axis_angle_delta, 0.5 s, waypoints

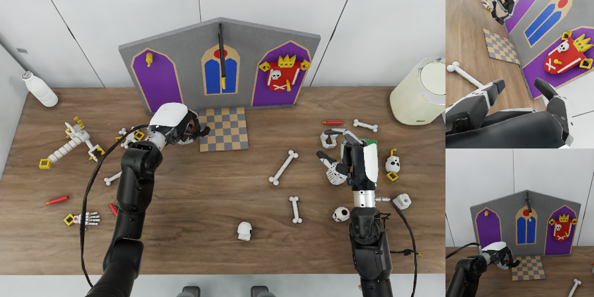R 475 -263 147, 58 74 -34, 72 -26 64, 43, tips -10 122 180, -7 187 174, -12 129 110, -34 125 105, -51 127 109. L 545 79 65, -10 -52 -85, 89 -43 16, 6, tips 49 143 167, 45 170 161, 41 131 105, 62 128 97, 78 128 96. Camera 149 0 849, 41 0 -91, -1 -100 0

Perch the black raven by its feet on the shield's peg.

right position: -1.2 10.7 2.9; rotation: 0.30 0.30 0.91 31.4; gripper: 4.3; thumb: 0.0 0.0 0.0; index: 0.0 0.0 0.0
left position: 2.7 -10.4 3.6; rotation: -0.97 -0.22 0.07 31.2; gripper: 0.0; thumb: 0.0 -0.1 0.0; index: 0.0 0.0 0.0
